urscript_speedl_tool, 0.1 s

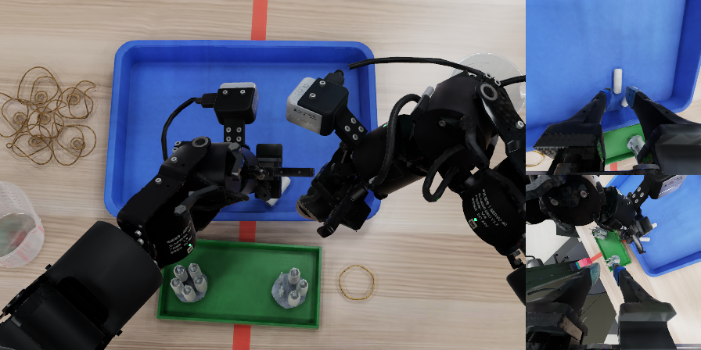R 46 714 214, -55 83 -9, 48 41 78, 19. L -5 872 299, 25 92 31, 97 -23 -9, 21. Camera 900, 0 95 32, 100 0 0

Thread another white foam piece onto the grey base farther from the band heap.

speedl(in_tool([0.000, 0.000, 0.000, 0.00, 0.00, 0.00]), a=5) # right
rq_move(201) # right
speedl(in_tool([0.005, 0.003, 0.021, 0.02, 0.01, 0.05]), a=5) # left
rq_move(199) # left
